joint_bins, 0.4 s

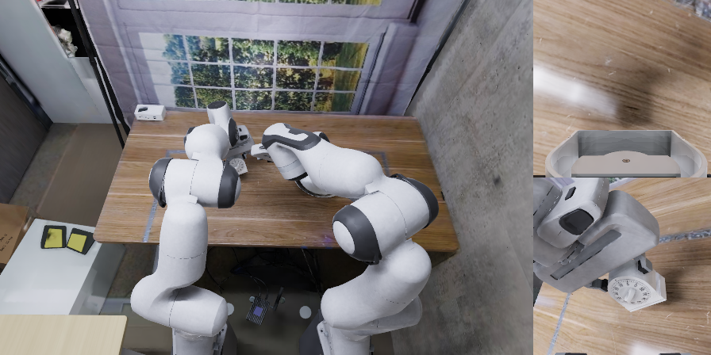R joints 2 5 25 -130 75 156 0, 532 28 270, 32 64 -70, 21 -77 -60, 35. L joints -15 33 11 -101 -20 125 32, 628 160 133, -14 -16 -98, 35 -93 10, 75. Camera -187 32 1217, 56 -1 -83, 0 -100 1

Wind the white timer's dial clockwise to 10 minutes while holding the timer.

128 128 128 128 126 128 130 117 125 136 128 122 142 161 156 231
